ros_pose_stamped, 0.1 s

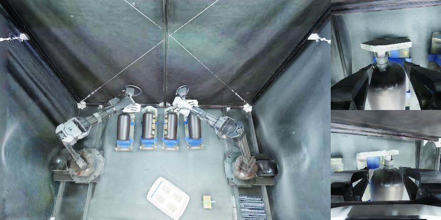R 336 -165 137, 23 -46 -86, 0 -88 48, 48. L 320 245 134, 22 22 -95, 0 -97 -23, 47. Camera -227 -1 1260, 45 0 -89, 2 -100 1
right_pose: {position: {x: 0.3355, y: -0.1648, z: 0.1367}, orientation: {x: 0.963, y: 0.026, z: 0.111, w: 0.244}}
right_gripper: {position: 0.0480}
left_pose: {position: {x: 0.3199, y: 0.2449, z: 0.1342}, orientation: {x: -0.987, y: 0.011, z: -0.110, w: 0.113}}
left_gripper: {position: 0.0470}

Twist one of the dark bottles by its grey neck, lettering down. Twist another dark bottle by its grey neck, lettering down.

right_pose: {position: {x: 0.3407, y: -0.1796, z: 0.1314}, orientation: {x: 0.993, y: 0.043, z: 0.102, w: 0.051}}
right_gripper: {position: 0.0485}
left_pose: {position: {x: 0.3203, y: 0.2579, z: 0.1275}, orientation: {x: -0.990, y: 0.020, z: -0.111, w: -0.084}}
left_gripper: {position: 0.0482}
